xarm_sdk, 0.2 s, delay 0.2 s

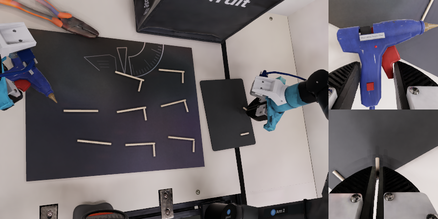R 285 -441 33, -4 2 -100, 88 -48 -4, 3. L 339 211 61, -1 -39 -92, -89 -42 19, 45. Camera 153 195 720, 17 -44 -88, -9 -90 43
right.set_servo_cartesian([284.7, -441.0, 33.5, -177.5, 0.2, 61.3])
right.set_gripper_position(30)
left.set_servo_cartesian([339.5, 211.0, 60.9, 168.2, -20.2, -60.3])
left.set_gripper_position(409)

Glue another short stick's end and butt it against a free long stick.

right.set_servo_cartesian([287.5, -441.8, 42.6, -178.7, 0.4, 61.5])
right.set_gripper_position(0)
left.set_gripper_position(0)
